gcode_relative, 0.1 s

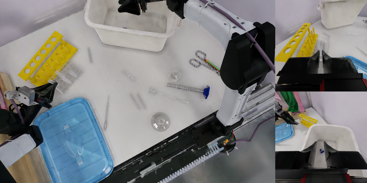R 541 -171 214, 49 85 -19, 87 -50 -2, 27. L 456 191 73, 58 -81 -5, -81 -58 -4, 10. Camera 141 -27 741, 19 -9 -98, -47 -88 -1

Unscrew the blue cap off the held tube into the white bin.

T1 G91 G1 X0.6 Y0.0 Z-1.5 A0.0 B0.0 C0.0 S28.3
T2 G91 G1 X1.1 Y-0.1 Z3.9 A0.0 B-0.9 C-0.2 S0.0
